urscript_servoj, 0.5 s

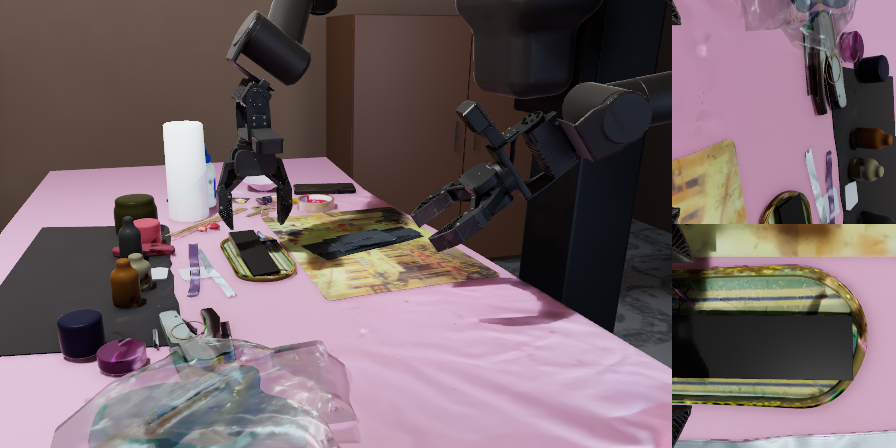R joints -88 -13 119 -78 -46 49 37, 474 -59 59, -1 0 -100, 100 7 -1, 91. L joints 58 17 3 -143 12 26 2, 268 220 112, 80 -14 -59, -17 -99 1, 108. Camera 619 1014 407, -26 -92 -30, -96 27 0
servoj([-1.5386, -0.2351, 2.0720, -1.3674, -0.8038, 0.8630, 0.6474]) # right
rq_move(41) # right
servoj([1.0107, 0.2963, 0.0491, -2.4915, 0.2019, 0.4586, 0.0334]) # left
rq_move(0) # left

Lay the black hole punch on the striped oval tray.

servoj([-1.5991, -0.3302, 2.0464, -1.4799, -0.7777, 0.8925, 0.6803]) # right
rq_move(0) # right
